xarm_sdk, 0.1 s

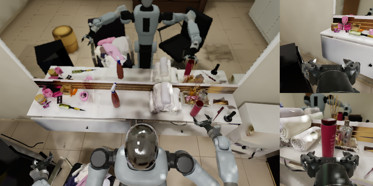R 413 -454 83, 89 25 -39, 27 -96 0, 102. L 60 733 47, 75 48 -45, 53 -85 -2, 102. Camera -175 -5 1260, 56 3 -83, 5 -100 -1
right.set_servo_cartesian([412.6, -454.4, 82.5, -179.9, -67.3, 15.8])
right.set_gripper_position(850)
left.set_servo_cartesian([60.2, 732.7, 46.8, -177.5, -63.3, 30.1])
left.set_gripper_position(850)

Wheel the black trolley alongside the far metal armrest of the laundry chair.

right.set_servo_cartesian([412.6, -454.4, 82.5, -179.9, -67.2, 15.9])
left.set_servo_cartesian([20.8, 788.5, 22.3, -178.8, -64.9, 41.8])
